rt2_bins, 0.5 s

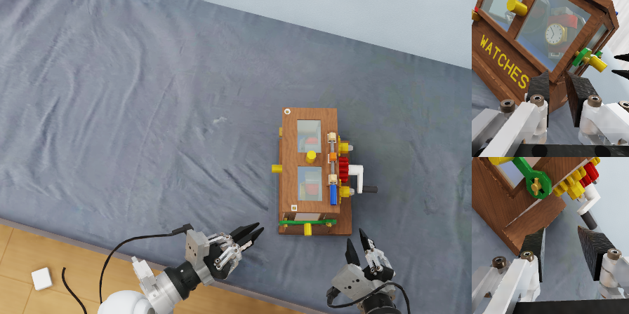R 405 -80 147, 81 35 -47, 59 -45 67, 31. L 381 101 114, 77 -64 -1, -55 -67 50, 15. Camera 85 59 1417, 31 9 -95, 27 -96 0

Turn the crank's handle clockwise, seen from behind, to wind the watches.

0 152 114 125 99 88 179 173 128 128 128 128 128 128 215
